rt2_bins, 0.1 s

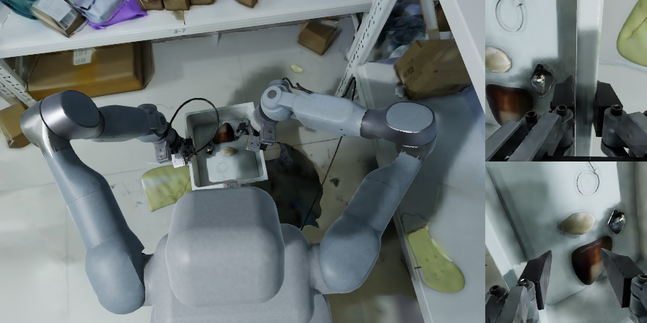R 454 -45 312, 2 35 -94, 12 93 35, 47. L 440 128 253, 3 -33 -95, -9 94 -33, 12. Camera -40 -23 1554, 32 -1 -95, -7 -100 -1

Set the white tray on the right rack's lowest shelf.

0 127 117 132 127 128 138 134 128 128 128 128 128 128 255
